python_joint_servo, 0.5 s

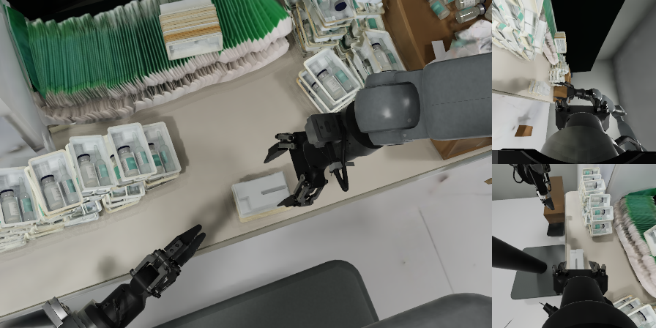R joints 44 43 -118 107 63 -10 -20, 384 -97 100, 3 50 -87, 100 -7 0, 76. L joints 76 -36 -4 -107 -110 31 30, 323 48 229, 40 -91 3, -1 3 100, 74. Camera 121 48 1336, 24 -9 -97, -34 -94 0
right.servo_j([0.776, 0.752, -2.051, 1.871, 1.108, -0.170, -0.344])
right.gripper.move(0.076)
left.servo_j([1.333, -0.637, -0.062, -1.867, -1.919, 0.541, 0.517])
left.gripper.move(0.074)

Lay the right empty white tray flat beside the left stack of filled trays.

right.servo_j([0.705, 0.801, -2.023, 1.845, 1.136, -0.167, -0.283])
left.servo_j([1.330, -0.637, -0.059, -1.864, -1.919, 0.540, 0.518])
left.gripper.move(0.073)
